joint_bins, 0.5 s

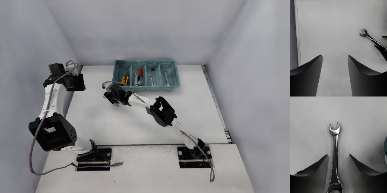R joints 54 149 122 -6 -1 -1, 394 246 35, 48 69 -54, 82 -57 0, 39. L joints 18 88 78 -41 11 14, 376 407 188, 65 1 -76, 2 -100 0, 50. Camera -109 9 852, 53 -2 -85, -2 -100 1

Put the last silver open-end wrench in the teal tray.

128 129 127 129 128 128 107 128 128 128 128 128 128 136
